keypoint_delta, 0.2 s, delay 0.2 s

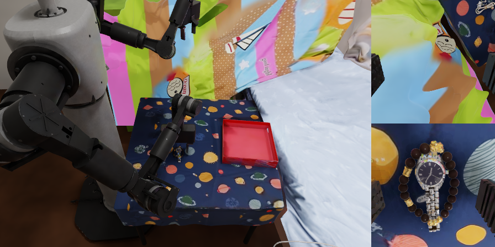R -30 836 686, 0 100 0, 100 0 0, 72. L 15 507 1169, 0 100 2, -61 2 -79, 80. Camera 866, 0 70 71, 100 0 0

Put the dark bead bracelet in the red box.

R500504500504500500495500500 L500500500
